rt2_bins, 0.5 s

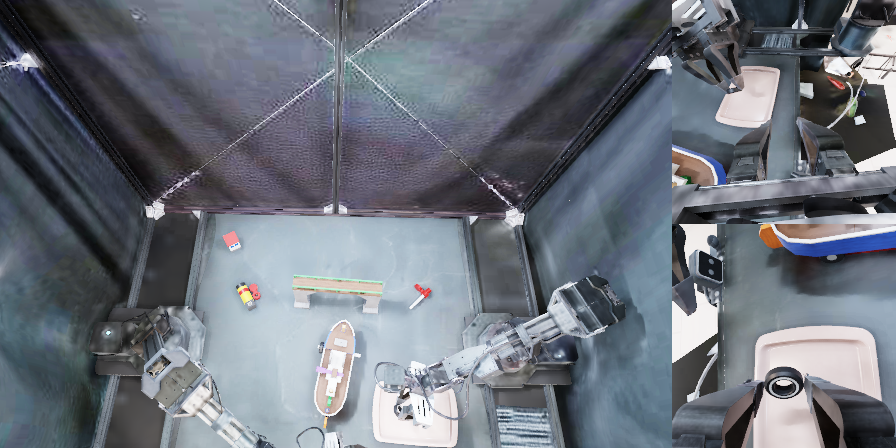R -164 -171 88, -33 44 -83, 92 -6 -40, 31. L -280 -90 103, 12 -84 -53, -99 -14 0, 39. Camera -222 6 1251, 44 0 -90, 2 -100 1

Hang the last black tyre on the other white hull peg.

0 139 144 139 173 132 115 255 174 117 151 142 126 154 104
